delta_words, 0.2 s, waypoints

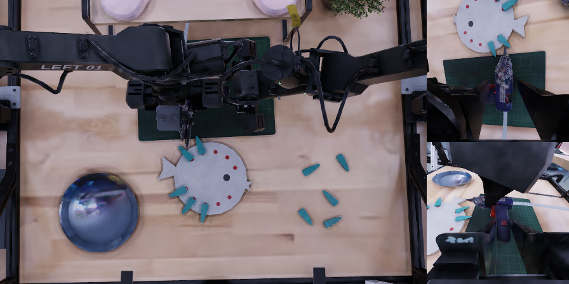R 5 773 148, -85 52 -4, -11 -9 99, 26. L -65 768 117, 11 97 -23, -99 12 0, 47. Camera 844, 0 100 6, 100 0 0

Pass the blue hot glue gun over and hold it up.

R right 0 tipaway 0 close 26 L right 1 down 5 tipaway 0 close 1
